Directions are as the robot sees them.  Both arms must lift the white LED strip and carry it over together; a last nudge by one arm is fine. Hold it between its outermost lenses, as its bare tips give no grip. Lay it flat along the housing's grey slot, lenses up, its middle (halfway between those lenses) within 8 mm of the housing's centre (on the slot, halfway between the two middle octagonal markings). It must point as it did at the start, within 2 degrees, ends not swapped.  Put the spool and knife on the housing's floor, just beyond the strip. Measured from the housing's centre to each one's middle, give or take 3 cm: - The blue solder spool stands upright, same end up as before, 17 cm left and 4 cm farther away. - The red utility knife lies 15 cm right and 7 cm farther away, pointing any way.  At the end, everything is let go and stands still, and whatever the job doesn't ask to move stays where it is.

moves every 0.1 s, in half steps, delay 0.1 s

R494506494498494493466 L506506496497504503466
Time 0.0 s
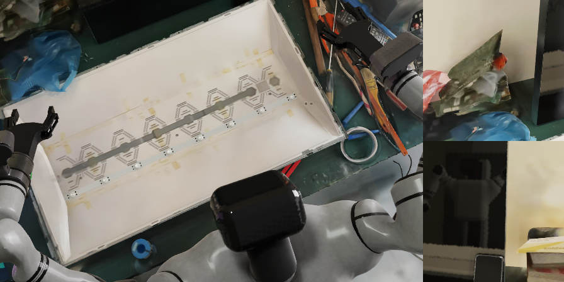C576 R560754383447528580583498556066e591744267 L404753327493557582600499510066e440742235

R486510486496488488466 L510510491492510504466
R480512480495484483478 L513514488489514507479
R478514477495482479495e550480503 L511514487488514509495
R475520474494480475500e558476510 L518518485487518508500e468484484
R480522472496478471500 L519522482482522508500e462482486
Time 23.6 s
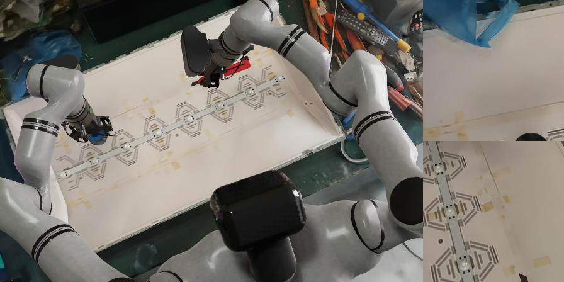C576 R489794360469595499487497599015e554713326 L428791326500600499596500527044e421706274

R491526501 L502528507
R496528499500502500490 L501528504
R494516498 L501516503
R499514497 L501512503
R501516498 L499514502
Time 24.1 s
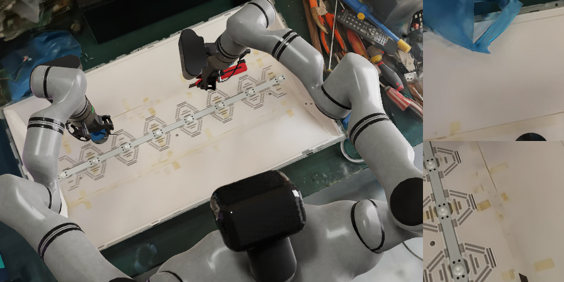C576 R488798361469595499488497599015e551713324 L428796327500600499596500527044e423708275

R501516498 L500514500
R501516498 L503514499
R498514499 L501514498
R496514499 L499514497
R496508499 L498512499
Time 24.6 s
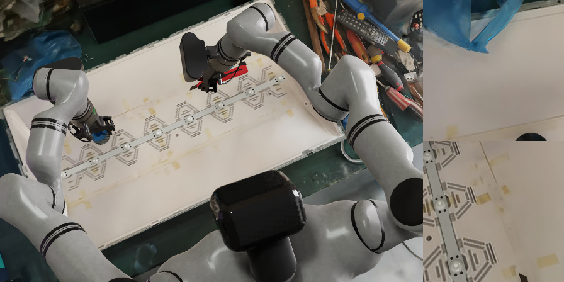C576 R488803361469595499488497599015e550714324 L428799328500600500596500527044e424710275

R497504497 L501508498
hold
hold
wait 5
R499496502500500500517 L500498500502500501519
R499494502500500500517 L500496500502500501519
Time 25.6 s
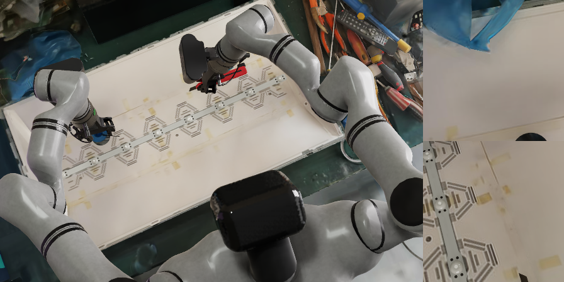C576 R488803360469595499487497599017e550714324 L428800327500600500596500526045e424710275

R500486500500500500514 L498486499500500500516
R502478501 L496476501
R505454504 L497450503
R507434505 L499428504
R525418503 L484412490
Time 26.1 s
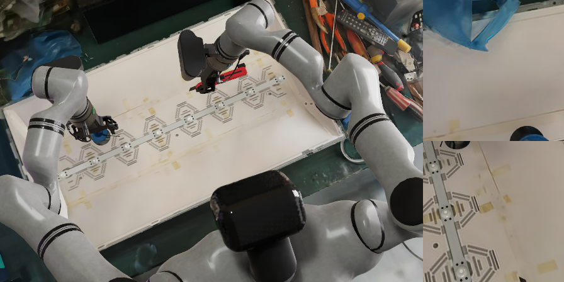C576 R487794360469595499487497599031e554713325 L428792327500600500596500526061e421707273

R542410496 L472406473
R563416495 L456410457
R570420494 L451416448
R549456499 L465452468
R519488505 L484484490
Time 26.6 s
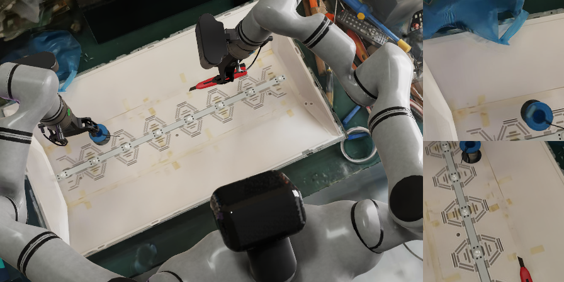C576 R499774358468595499487496599031e565710329 L421772318500600500596500526061e413699268

R506502502
hold
hold
hold
hold
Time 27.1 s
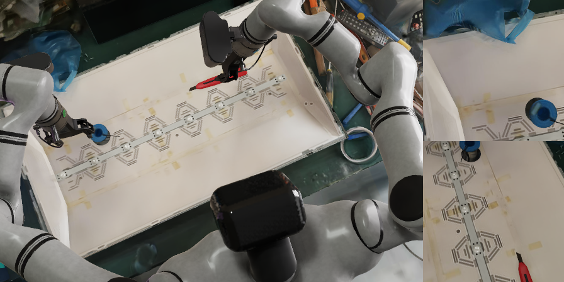C576 R499774358469595499487497599031e566710329 L421772318500600500596500526061e412698267

hold
hold
hold
hold
hold
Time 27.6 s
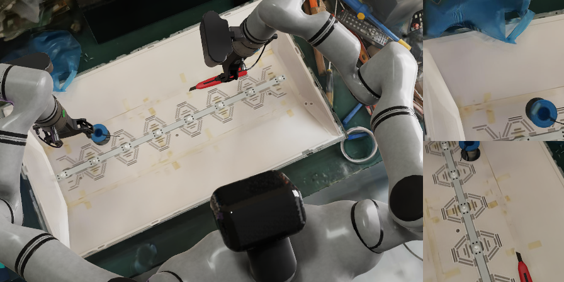C576 R499774358469595499488497599031e566710329 L421772318500600500596500526061e412698267

hold
hold
hold
hold
hold
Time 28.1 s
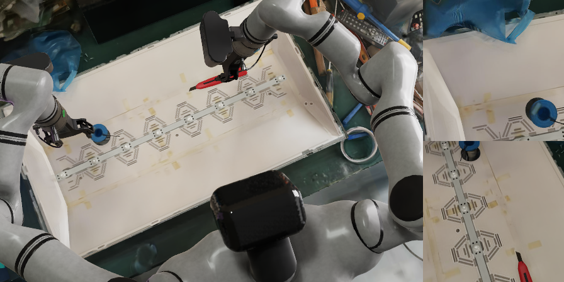C576 R499774358469595499487497599031e566710329 L421772318500600500596500526061e412698267

done
